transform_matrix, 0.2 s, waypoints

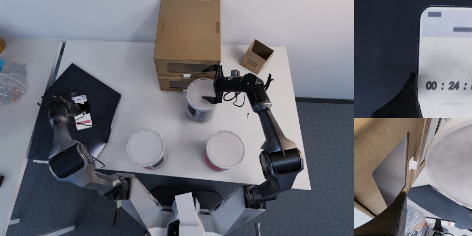R 418 -70 232, 36 64 -68, -85 -7 -52, 99. L 323 507 122, 32 15 -94, 29 -96 -6, 75. Camera -1 4 958, 34 5 -94, 5 -100 -3
right matrix: 0.377 -0.851 0.365 0.418 -0.768 -0.067 0.637 -0.070 -0.518 -0.520 -0.679 0.232; gripper: 0.099
left matrix: 0.905 0.285 0.317 0.323 0.249 -0.957 0.151 0.507 0.346 -0.058 -0.936 0.122; gripper: 0.075

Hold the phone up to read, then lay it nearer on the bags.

right matrix: 0.373 -0.866 0.334 0.414 -0.771 -0.089 0.630 -0.070 -0.516 -0.492 -0.701 0.218; gripper: 0.100
left matrix: 0.778 0.313 0.545 0.348 0.204 -0.946 0.253 0.494 0.594 -0.085 -0.800 0.188; gripper: 0.064
